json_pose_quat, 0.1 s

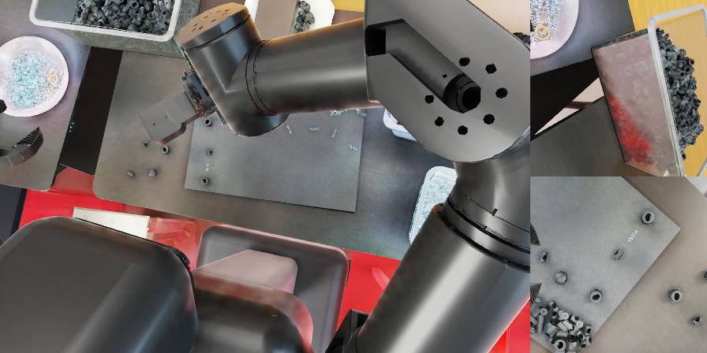R 327 44 115, -5 16 -99, 74 67 7, 31. L 267 438 127, 76 -32 -57, -39 -92 -1, 94. Camera 181 -170 850, 7 18 -98, 19 -97 -16
{"right": {"position": [0.327, 0.044, 0.115], "rotation": [0.058, -0.399, -0.913, -0.064], "gripper": 0.031}, "left": {"position": [0.267, 0.438, 0.127], "rotation": [0.090, 0.868, -0.179, 0.455], "gripper": 0.094}}

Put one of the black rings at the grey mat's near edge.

{"right": {"position": [0.332, 0.072, 0.093], "rotation": [0.046, -0.367, -0.927, -0.061], "gripper": 0.030}}
